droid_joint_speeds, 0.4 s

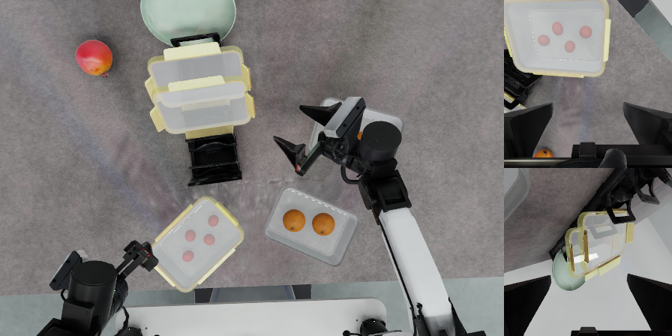R joints 9 116 81 1 -44 5, 502 -98 146, 48 78 -40, -63 62 46, 92. L joints -18 75 73 -75 -2 -60, 244 227 174, 21 -5 -98, -66 73 -18, 92. Camera 447 -16 856, -4 0 -100, -3 -100 0

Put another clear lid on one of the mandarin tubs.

[0.17, 0.50, 0.49, 0.09, -0.07, 0.07, 0.00, -0.01, -0.01, 0.00, 0.00, 0.00, -0.01, 0.00]
